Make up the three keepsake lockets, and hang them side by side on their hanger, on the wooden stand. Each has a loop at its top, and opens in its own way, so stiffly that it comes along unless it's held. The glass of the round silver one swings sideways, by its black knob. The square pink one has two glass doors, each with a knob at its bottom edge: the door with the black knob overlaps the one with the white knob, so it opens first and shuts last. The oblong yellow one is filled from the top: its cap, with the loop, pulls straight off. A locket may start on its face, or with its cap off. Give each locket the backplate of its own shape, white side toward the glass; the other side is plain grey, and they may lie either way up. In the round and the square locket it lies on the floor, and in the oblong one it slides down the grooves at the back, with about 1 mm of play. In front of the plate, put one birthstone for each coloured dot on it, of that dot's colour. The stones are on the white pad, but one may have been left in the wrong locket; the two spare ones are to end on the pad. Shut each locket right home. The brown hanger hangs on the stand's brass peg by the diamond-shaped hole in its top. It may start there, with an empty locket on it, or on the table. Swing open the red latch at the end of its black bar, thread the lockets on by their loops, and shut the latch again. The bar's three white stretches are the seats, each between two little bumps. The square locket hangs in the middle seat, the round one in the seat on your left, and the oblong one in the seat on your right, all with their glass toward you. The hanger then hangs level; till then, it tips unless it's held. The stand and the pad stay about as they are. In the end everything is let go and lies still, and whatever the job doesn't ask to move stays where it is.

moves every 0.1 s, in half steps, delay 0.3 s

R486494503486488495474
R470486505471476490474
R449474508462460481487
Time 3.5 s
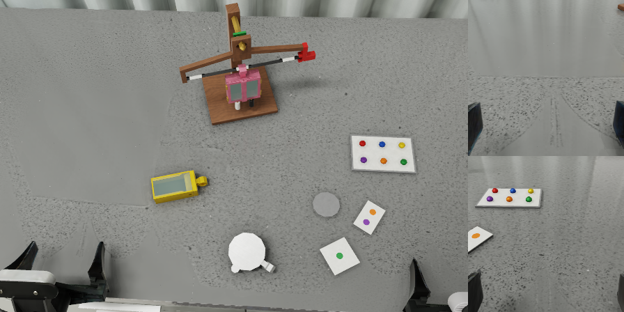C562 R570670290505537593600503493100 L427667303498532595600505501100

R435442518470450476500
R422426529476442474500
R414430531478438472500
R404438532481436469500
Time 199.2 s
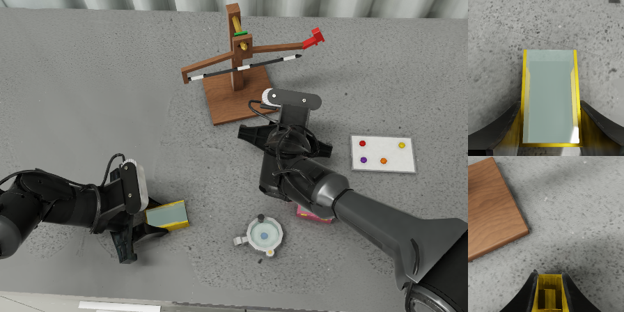C562 R513672353510573568596509475016 L461675312559578518528500404040

R500492498501506492490
R502494496501506494490
R505494494501506494490
R505492494501504494490
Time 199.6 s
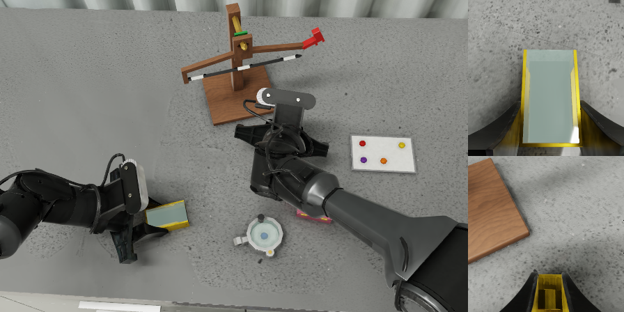C562 R512672354514572568596506473016 L461675312559578518528500404040

R507492493499504494490
R507494493499504494490
R507494493501504494490
R507492493502504496490
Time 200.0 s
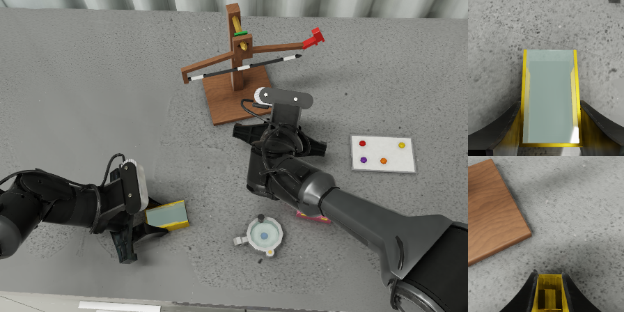C562 R511672354515572568596505472016 L461675312559578518528500404040

R507494493
R510494495
R510494497
R510494499
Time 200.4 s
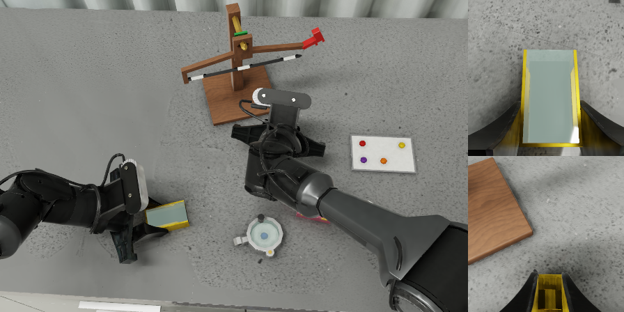C562 R511672354516572568596504473016 L461675312559578518528500404040

R510494501
R508496501
R504496500
R504496500
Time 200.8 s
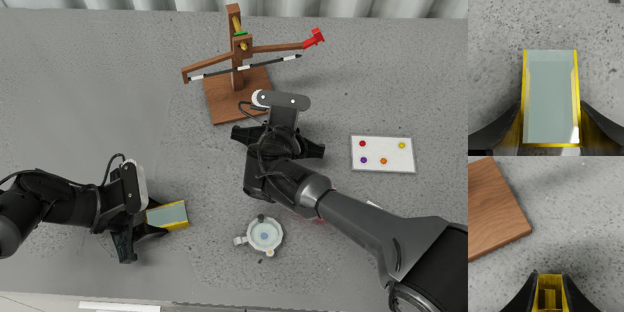C562 R511672353517572568596504472016 L461675312559578518528500404040

R504496500
R502496502
R502496502
R500496502
R500496502
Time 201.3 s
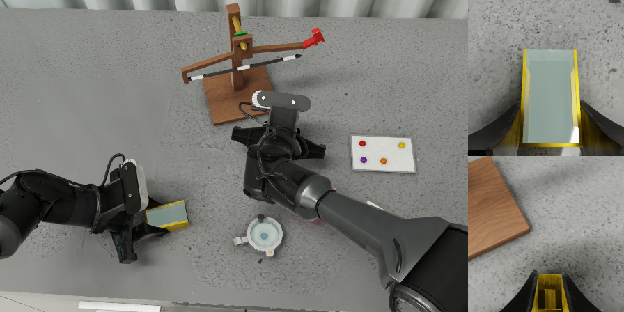C562 R512672353518572567596503472016 L461675312559578518528500404040

R500496502
R500496502
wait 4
R500498502500500500519
R500498502500500500519
R498498500500500500515
R496498500
R496498500
R496498500
R496498500
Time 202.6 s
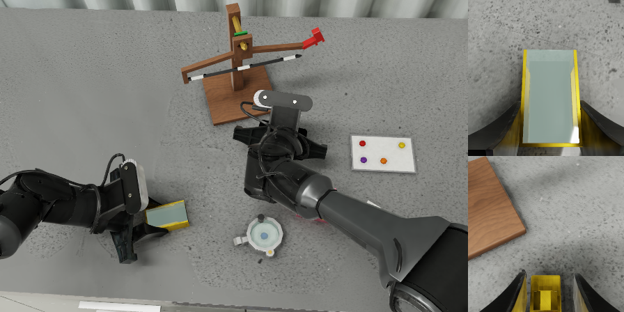C562 R512672353519572567596503471034 L461675312559578518528500404040

R496498500
R496498500
R498476500
R498454498
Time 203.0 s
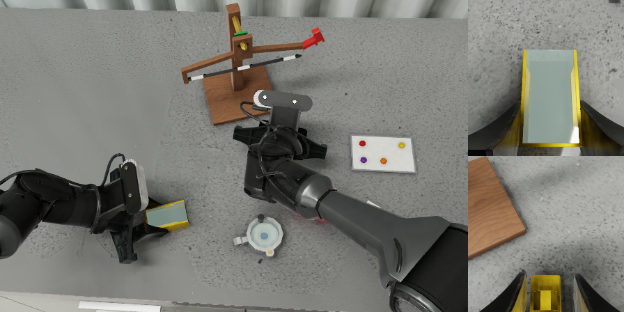C562 R512672353518572567596503471034 L461675312559578518528500404040

R503440494500502502514
R507436487500504502514
R527452464496510504507
R543468440492516505500
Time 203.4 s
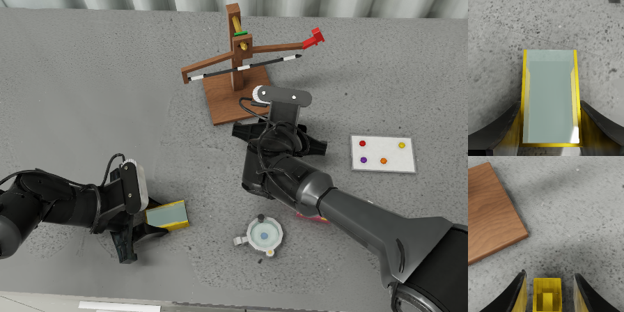C562 R512668353519572567596502471037 L461675312559578518528500404040

R566490408488522505500
R583508387486524505500
R592526376486526505500
R592536376486526505500
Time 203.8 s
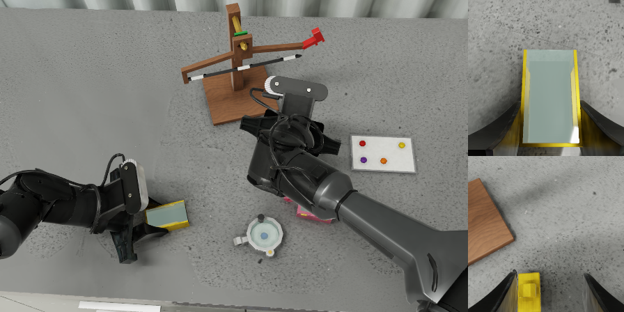C562 R517660347522574564593503464047 L461675312559578518528500404040

R586548382486526505500
R583558387486526505500
R565560412488524503500
R551560433488522501500
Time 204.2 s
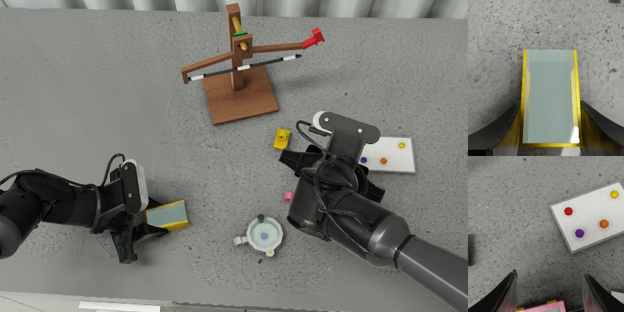C562 R532660327527579555587504451047 L461675312559578518528500404040

R529546461490514497500
R514532481492508497500
R507524491494504495500
R505522494494502495500
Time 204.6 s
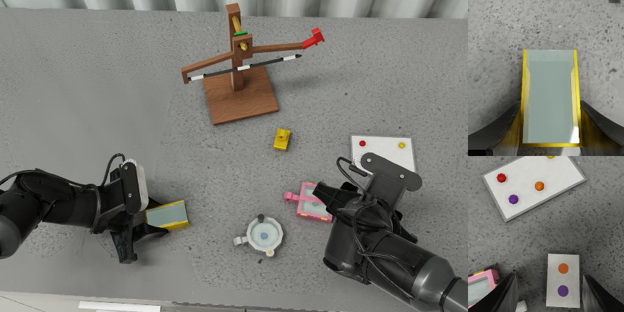C562 R542666314530582549580506441047 L461675312559578518528500404040

R505522494494502495500
R505522494494502495500
R503520494496500494500
R504516496496500494500
R502512498
